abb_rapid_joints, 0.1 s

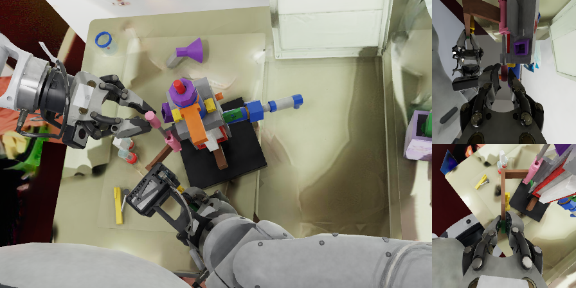R joints -40 -42 -5 -135 -49 38 40, 240 18 144, 42 59 -69, 81 -58 -1, 8. L joints -7 -33 23 -105 -147 41 -4, 346 70 245, -9 -84 -54, 99 -10 -1, 13. Camera 105 -205 847, 31 25 -92, 11 -97 -23
T_ROB_R: MoveAbsJ [-39.7,-42.3,-5.2,-135.0,-49.4,37.7,40.0], vmax, fine, tool0;
T_ROB_R: g_MoveTo 8.1;
T_ROB_L: MoveAbsJ [-6.5,-32.7,23.4,-104.6,-147.1,41.3,-3.6], vmax, fine, tool0;
T_ROB_L: g_MoveTo 13.4;

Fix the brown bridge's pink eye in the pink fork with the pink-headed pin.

T_ROB_R: MoveAbsJ [-39.6,-42.4,-5.2,-134.9,-49.3,37.7,39.9], vmax, fine, tool0;
T_ROB_R: g_MoveTo 0.0;
T_ROB_L: MoveAbsJ [-6.2,-32.7,23.4,-104.5,-146.3,41.0,-4.4], vmax, fine, tool0;
T_ROB_L: g_MoveTo 0.0;
